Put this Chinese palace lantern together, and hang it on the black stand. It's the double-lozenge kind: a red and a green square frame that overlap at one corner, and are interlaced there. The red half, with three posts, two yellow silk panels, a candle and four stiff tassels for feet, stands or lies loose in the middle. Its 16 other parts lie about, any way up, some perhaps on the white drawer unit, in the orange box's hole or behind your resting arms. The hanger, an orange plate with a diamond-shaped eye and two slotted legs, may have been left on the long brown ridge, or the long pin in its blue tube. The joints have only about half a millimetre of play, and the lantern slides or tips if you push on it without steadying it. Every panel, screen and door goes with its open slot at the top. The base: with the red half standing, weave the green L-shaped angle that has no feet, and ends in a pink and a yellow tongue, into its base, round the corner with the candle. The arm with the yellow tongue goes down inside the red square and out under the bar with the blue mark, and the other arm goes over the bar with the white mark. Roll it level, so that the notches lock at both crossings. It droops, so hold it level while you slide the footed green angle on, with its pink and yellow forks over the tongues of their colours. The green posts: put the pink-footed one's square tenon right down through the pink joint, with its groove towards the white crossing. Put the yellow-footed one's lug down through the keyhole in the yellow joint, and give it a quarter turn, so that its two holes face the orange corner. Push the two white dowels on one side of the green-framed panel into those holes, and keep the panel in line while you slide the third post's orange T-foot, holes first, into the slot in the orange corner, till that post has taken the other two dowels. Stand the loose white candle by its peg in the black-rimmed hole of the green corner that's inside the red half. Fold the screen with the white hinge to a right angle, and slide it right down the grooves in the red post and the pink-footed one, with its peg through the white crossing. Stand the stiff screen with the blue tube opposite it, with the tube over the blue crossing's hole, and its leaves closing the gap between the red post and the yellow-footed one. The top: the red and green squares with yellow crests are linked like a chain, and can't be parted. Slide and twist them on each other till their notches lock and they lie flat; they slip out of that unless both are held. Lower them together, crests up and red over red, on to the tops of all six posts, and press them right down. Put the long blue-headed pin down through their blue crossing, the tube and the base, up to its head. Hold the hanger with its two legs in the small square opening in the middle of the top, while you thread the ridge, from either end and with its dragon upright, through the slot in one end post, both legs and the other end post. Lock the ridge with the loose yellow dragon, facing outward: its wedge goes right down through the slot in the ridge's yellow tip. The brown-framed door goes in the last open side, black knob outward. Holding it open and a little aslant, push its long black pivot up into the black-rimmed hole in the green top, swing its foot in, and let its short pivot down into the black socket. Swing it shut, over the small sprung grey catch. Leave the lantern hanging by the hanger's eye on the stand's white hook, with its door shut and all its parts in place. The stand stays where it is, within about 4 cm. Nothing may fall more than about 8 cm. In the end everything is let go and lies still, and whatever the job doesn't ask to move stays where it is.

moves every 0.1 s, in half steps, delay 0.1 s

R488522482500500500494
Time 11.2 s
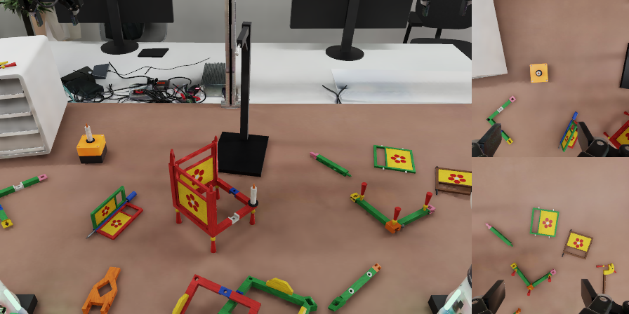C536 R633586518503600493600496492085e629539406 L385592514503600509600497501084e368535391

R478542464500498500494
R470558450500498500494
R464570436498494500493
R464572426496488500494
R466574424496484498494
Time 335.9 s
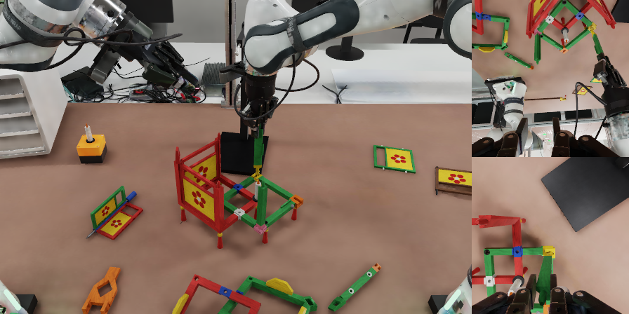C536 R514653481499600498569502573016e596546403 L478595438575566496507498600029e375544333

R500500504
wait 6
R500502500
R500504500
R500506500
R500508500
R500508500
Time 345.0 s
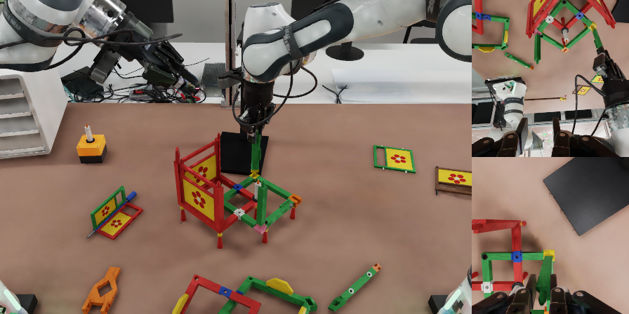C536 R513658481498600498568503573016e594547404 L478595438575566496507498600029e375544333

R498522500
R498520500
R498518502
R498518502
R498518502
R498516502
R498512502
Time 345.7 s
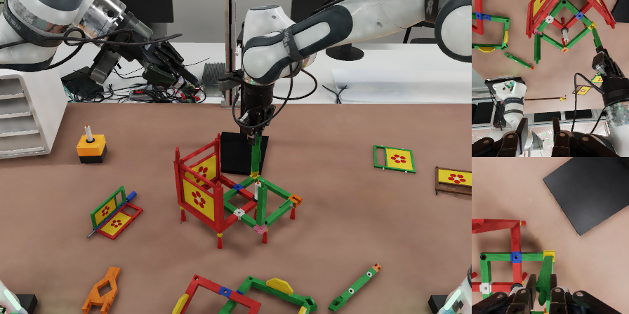C536 R513659481498600498568503573016e594547405 L478595438575566496507498600029e375544333

R500506502
hold
hold
hold
hold
hold
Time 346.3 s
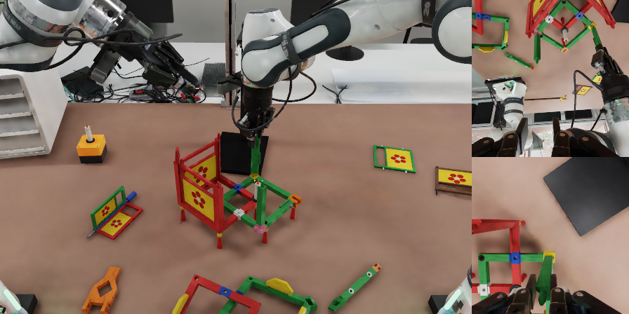C536 R513661481498600498568502574016e593548405 L478595438575566496507498600029e375544333

hold
hold
hold
R502498504500510500490
R502500502500518500490
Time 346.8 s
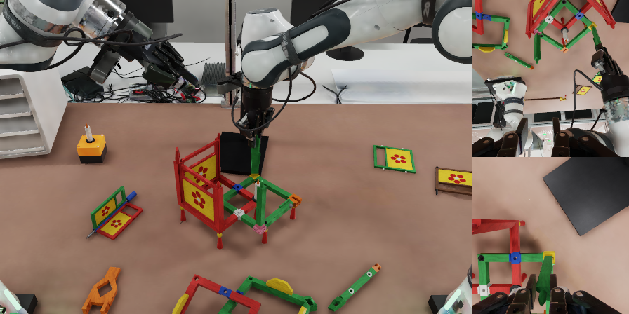C536 R512661481499600499568502573016e593548405 L478595438575566496507498600029e375544333

R502500502500524502490
R502500502500526502490
R502502500500528502490
R504502500498528504490
R504502500498530504490
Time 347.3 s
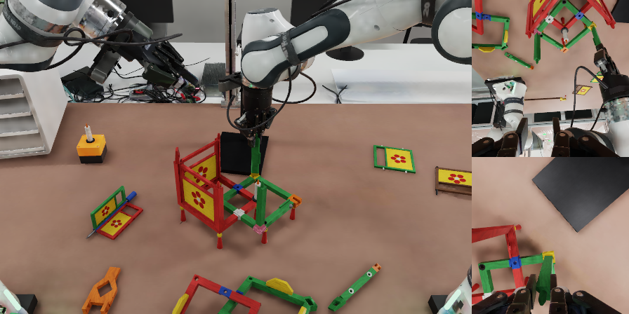C536 R513661481499600499578501562016e593548405 L478595438575566496507498600029e375544333

R504502500498530504490
R504502498498530504490
R504502498498530504490
R504502498498530506490
R504502498498530506490
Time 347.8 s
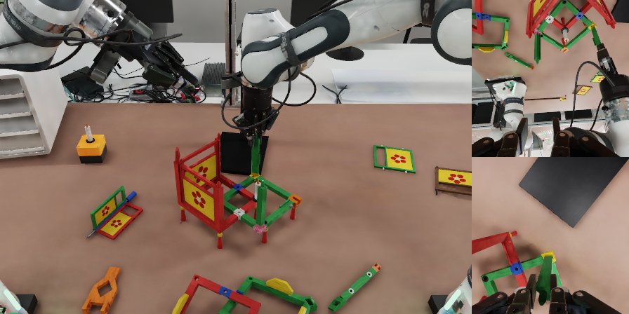C536 R513661481499600500588501547016e592548404 L478595438575566496507498600029e375544333

R504502498498530506490
R504502496498530504490
R504502496498532504490
R504502496498532504490
R504502496498530506490
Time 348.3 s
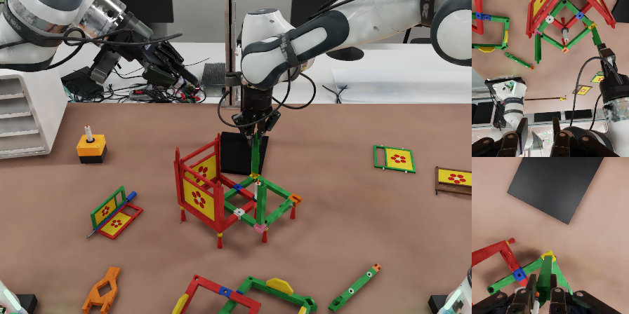C536 R513661481499600501596501529016e592548404 L478595438575566496507498600029e375544333

R504502496498530506490
R504502496498530506490
R504502496498530506490
R504502496498530506490
R504502496498532506490
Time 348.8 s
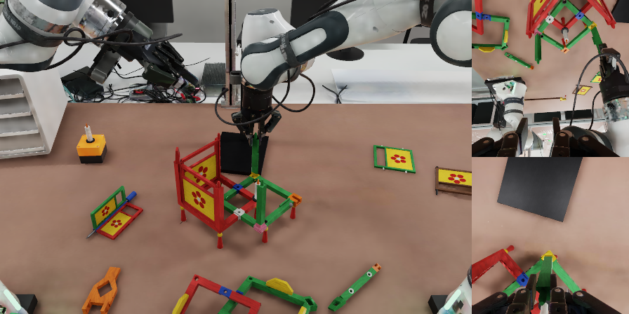C536 R513661481499600501599501511016e592548403 L478595438575566496507498600029e375544333

R504502494498532506490
R504502494498532506490
R504502494498530506490
R504502494498530506490
R504502494498530506490
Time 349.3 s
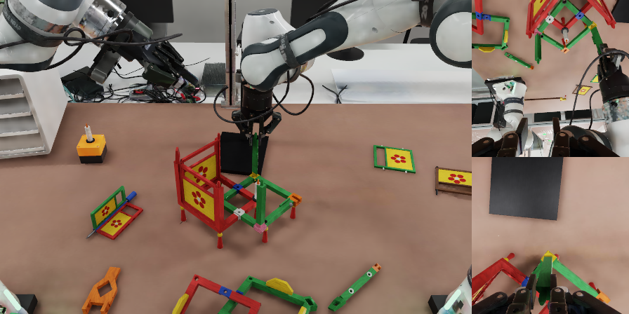C536 R513661482499600502600501492016e591548403 L478595438575566496507498600029e375544333

R504502494498530506490
R504502494498532506490
R504502494498532506490
R504502494498532506490
R504502494498530506490
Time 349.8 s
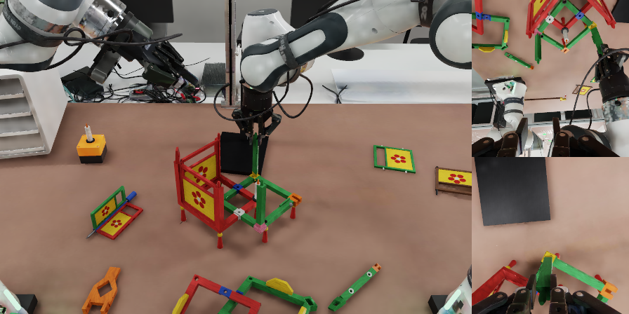C536 R513661482500600503596501474016e591548402 L478595438575566496507498600029e375544333

R504502494498530506490
R504502494498530506490
R504502494498530506490
R504502494498530506490
R504502494498532506490
